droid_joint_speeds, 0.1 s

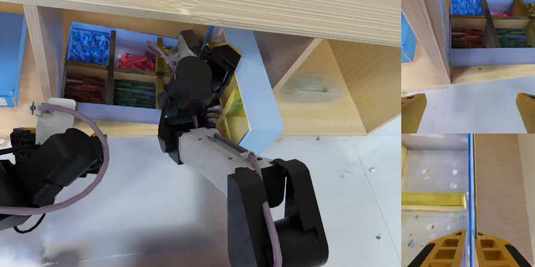R joints 30 110 63 54 61 -101, 482 -119 236, 85 -52 6, -1 9 100, 4. L joints -39 57 28 -18 -36 -39, 266 140 109, 81 11 -58, 20 -98 9, 93. Camera 2 1 691, 52 -16 -84, 18 -94 29

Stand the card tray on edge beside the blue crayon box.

[0.00, -0.02, -0.01, 0.00, 0.00, 0.00, 1.00, 0.00, 0.00, 0.00, 0.00, 0.00, 0.00, 0.00]
